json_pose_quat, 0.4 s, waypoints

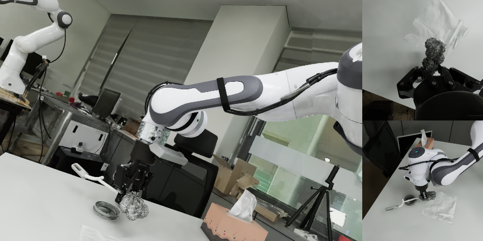R 688 278 94, -9 -4 -100, -58 82 2, 41. Camera 60 460 314, 94 -34 7, -33 -83 44
{"arm": {"position": [0.688, 0.278, 0.094], "rotation": [0.047, 0.302, -0.952, 0.005], "gripper": 0.041}}

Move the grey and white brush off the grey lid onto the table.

{"arm": {"position": [0.706, 0.250, 0.106], "rotation": [0.051, 0.500, -0.864, 0.019], "gripper": 0.002}}
